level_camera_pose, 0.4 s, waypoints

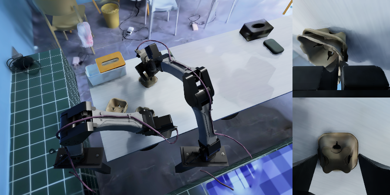R 17 805 612, -39 81 43, 73 -2 68, 87. L -6 800 293, 7 91 40, -20 41 -89, 2. Camera 858, 1 87 49, 100 -1 0
R504701403461581543573498568087 L498700323507591540480541411002

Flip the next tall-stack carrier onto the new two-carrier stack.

R505704402462583542573499568087 L499700323506591541481542411000
